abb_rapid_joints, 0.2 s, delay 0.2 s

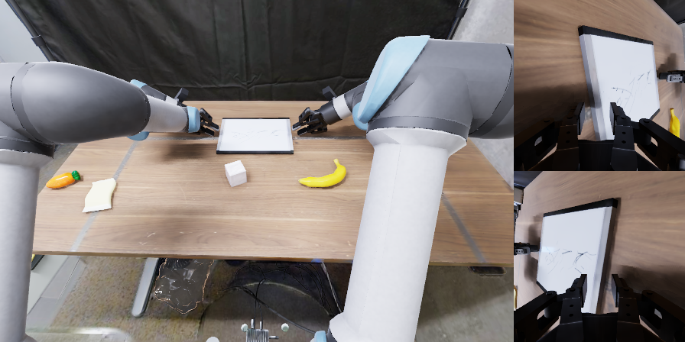R joints -195 -41 78 -122 -40 -22, 778 -117 37, 14 76 -64, 16 -65 -74, 30. L joints -179 -36 75 -140 -140 1, 776 211 35, 14 -76 -63, -16 -65 75, 30. Camera 27 18 616, 68 2 -73, 2 -100 -1
T_ROB_R: MoveAbsJ [-194.6,-40.5,77.8,-122.1,-39.9,-22.5], vmax, fine, tool0;
T_ROB_R: g_MoveTo 29.5;
T_ROB_L: MoveAbsJ [-179.0,-36.4,75.2,-139.7,-139.8,1.5], vmax, fine, tool0;
T_ROB_L: g_MoveTo 30.5;

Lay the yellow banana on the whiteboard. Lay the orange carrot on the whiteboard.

T_ROB_R: MoveAbsJ [-195.2,-41.1,78.1,-121.0,-40.0,-23.2], vmax, fine, tool0;
T_ROB_R: g_MoveTo 29.4;
T_ROB_L: MoveAbsJ [-178.3,-37.0,75.2,-138.4,-140.2,2.3], vmax, fine, tool0;
